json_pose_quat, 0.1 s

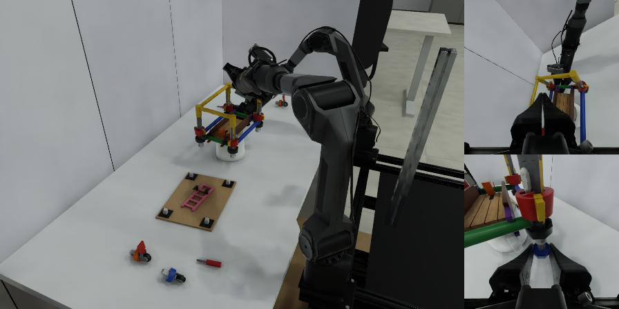R 421 -157 48, 42 79 -45, 88 -48 -2, 28. L 344 -57 252, 53 -72 -45, -76 -18 -62, 0. Camera -31 842 643, 34 -77 -55, -91 -41 0
{"right": {"position": [0.421, -0.157, 0.048], "rotation": [0.273, -0.735, -0.430, -0.448], "gripper": 0.028}, "left": {"position": [0.344, -0.057, 0.252], "rotation": [0.043, 0.560, -0.639, 0.525], "gripper": 0.000}}

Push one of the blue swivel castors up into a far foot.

{"right": {"gripper": 0.017}, "left": {"position": [0.361, -0.073, 0.261], "rotation": [0.133, 0.621, -0.591, 0.497]}}
